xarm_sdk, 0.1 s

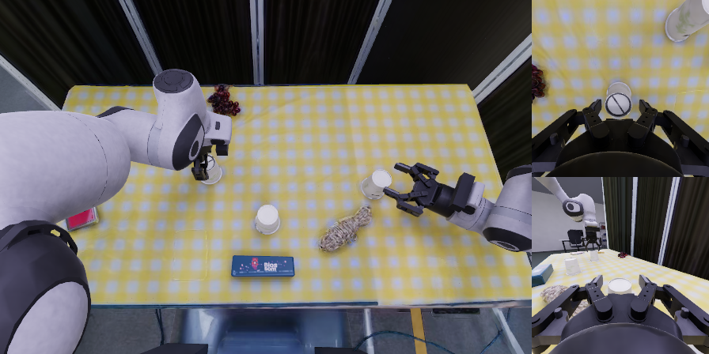R 513 -339 98, 49 86 -12, 87 -50 -1, 72. L 554 165 80, -2 0 -100, -100 -1 2, 75. Camera 197 -3 835, 39 0 -92, 2 -100 1
right.set_servo_cartesian([513.1, -339.4, 98.2, -177.3, -82.8, 57.6])
right.set_gripper_position(721)
left.set_servo_cartesian([554.4, 164.8, 80.2, 178.9, 0.0, -89.6])
left.set_gripper_position(746)

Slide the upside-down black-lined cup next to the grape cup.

right.set_servo_cartesian([513.4, -339.3, 98.4, -177.6, -82.8, 57.9])
right.set_gripper_position(720)
left.set_servo_cartesian([563.2, 165.8, 65.9, 180.0, -0.3, -89.6])
left.set_gripper_position(575)
